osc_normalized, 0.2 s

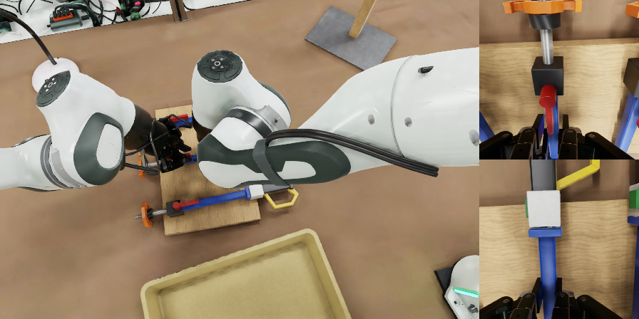R 457 5 47, 1 12 -99, -100 9 0, 18. L 466 66 70, -4 -42 -91, 100 -10 0, 26. Camera 156 3 778, 35 -8 -93, -24 -97 0

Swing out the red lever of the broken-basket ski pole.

[0.002, -0.001, 0.002, 0.003, 0.001, -0.001, 1.00, 0.095, -0.002, 0.004, 0.000, 0.001, -0.001, 0.42]
